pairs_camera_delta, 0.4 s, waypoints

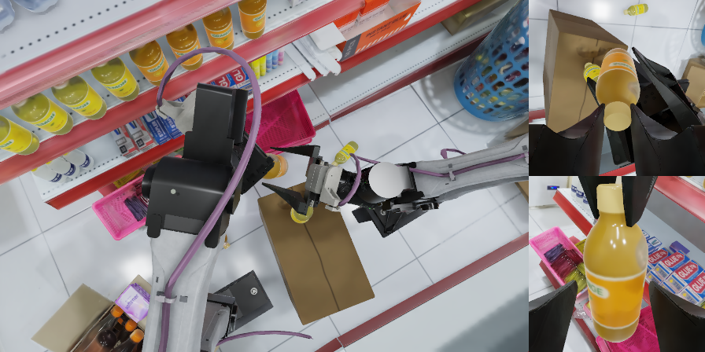R 15 -16 614, -97 -23 -2, 23 -97 -12, 68. L -10 -19 543, 15 -24 96, 72 -64 -27, 23. Camera 1229, 0 -21 -98

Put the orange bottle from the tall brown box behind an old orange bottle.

R: position x=+0 y=-2 z=+0 rotation rx=+0.0 ry=+0.0 rz=+0.3 grip=-68 | L: position x=+0 y=+1 z=+0 rotation rx=-0.2 ry=-0.1 rz=+0.1 grip=-23
